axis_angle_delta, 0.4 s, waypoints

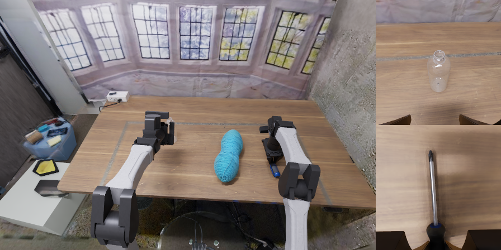R 484 -324 26, 13 -15 -98, 2 -99 15, 21. L 506 216 169, 83 -5 -55, -6 -100 1, 74. Camera -46 61 842, 69 5 -72, 5 -100 -2

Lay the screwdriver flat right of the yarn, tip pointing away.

right position: 1.4 -0.7 -0.5; rotation: -0.16 -0.85 -0.50 3.6; gripper: 0.0
left position: 4.8 -0.8 -1.7; rotation: -0.03 -0.98 -0.19 3.5
